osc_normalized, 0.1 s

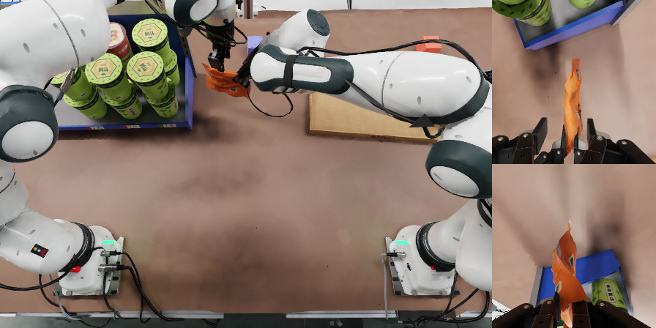R 499 51 225, 18 54 -82, -94 33 1, 15. L 511 89 284, 0 1 -100, 95 -32 -1, 50. Camera -91 13 1034, 35 1 -94, 0 -100 -1

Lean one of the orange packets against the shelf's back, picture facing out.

[0.000, 0.000, 0.000, 0.000, 0.000, 0.000, 1.00, 0.005, 0.001, -0.046, 0.000, 0.000, 0.000, -0.11]
